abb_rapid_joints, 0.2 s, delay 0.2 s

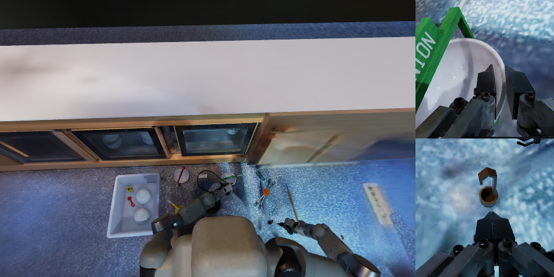R joints -95 24 10 69 21 26 -36, 175 -449 69, 27 50 -82, 88 -48 -1, 0. L joints 39 -81 40 -52 -11 0 2, 465 -176 53, 50 -67 -56, -87 -43 -25, 10. Camera 37 43 1508, 50 -3 -87, -5 -100 1
T_ROB_R: MoveAbsJ [-94.8,23.8,9.7,69.4,21.3,26.0,-36.1], vmax, fine, tool0;
T_ROB_R: g_MoveTo 0.0;
T_ROB_L: MoveAbsJ [39.0,-81.3,40.2,-52.4,-10.7,-0.3,1.6], vmax, fine, tool0;
T_ROB_L: g_MoveTo 10.5;

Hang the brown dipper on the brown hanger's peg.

T_ROB_R: MoveAbsJ [-94.5,24.0,9.6,69.0,20.9,26.3,-36.4], vmax, fine, tool0;
T_ROB_R: g_MoveTo 40.0;
T_ROB_L: MoveAbsJ [39.0,-81.1,40.3,-52.3,-10.7,-0.1,1.7], vmax, fine, tool0;
T_ROB_L: g_MoveTo 24.1;
